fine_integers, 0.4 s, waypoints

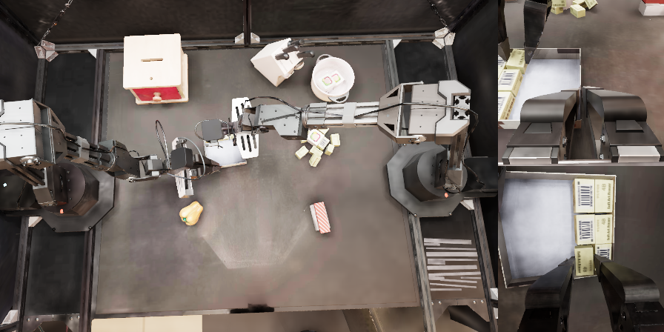R 142 41 26, 15 32 -94, 97 13 20, 19. L 54 95 28, 10 -90 -42, -99 -11 1, 1. Camera -146 15 917, 22 -1 -98, -4 -100 0
14210,4108,2642,-19363,-22935,-5285,1866,5351,9529,2753,16286,-14431,10245,71

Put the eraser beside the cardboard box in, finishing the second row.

14335,4218,2886,-19369,-22888,-5342,716,5336,9528,2752,16285,-14436,10256,0
